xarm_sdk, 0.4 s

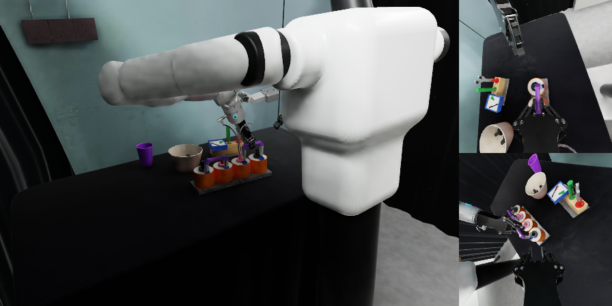R 440 -173 171, 0 70 -71, 66 -54 -53, 26. L 404 -32 134, 22 -51 -83, -96 3 -28, 13. Camera -438 532 525, 80 -46 -39, -50 -87 -1
right.set_servo_cartesian([440.5, -173.1, 171.1, -143.2, -27.4, 31.7])
right.set_gripper_position(306)
left.set_servo_cartesian([403.7, -32.1, 134.2, -161.3, -28.9, -101.3])
left.set_gripper_position(149)

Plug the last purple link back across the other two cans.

right.set_servo_cartesian([440.6, -173.3, 171.2, -143.1, -27.4, 31.7])
right.set_gripper_position(325)
left.set_servo_cartesian([401.8, -33.7, 123.8, -161.5, -29.3, -101.0])
left.set_gripper_position(0)
